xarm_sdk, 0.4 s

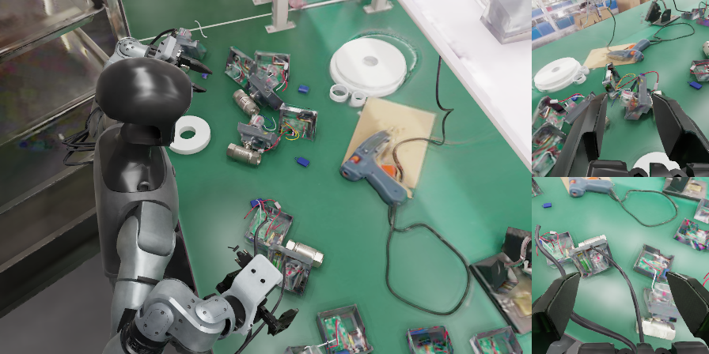R 171 -269 203, 71 35 -61, 42 -91 -3, 82. L 165 256 185, 84 -47 -26, -53 -82 -23, 41. Camera 74 -572 972, 15 56 -82, 96 -27 0
right.set_servo_cartesian([171.1, -269.2, 203.0, -177.5, -52.0, 23.1])
right.set_gripper_position(850)
left.set_servo_cartesian([164.9, 255.5, 184.8, -139.0, -69.8, -72.0])
left.set_gripper_position(429)

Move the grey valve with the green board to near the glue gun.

left.set_servo_cartesian([173.2, 238.9, 180.0, -123.7, -61.7, -94.3])
left.set_gripper_position(419)
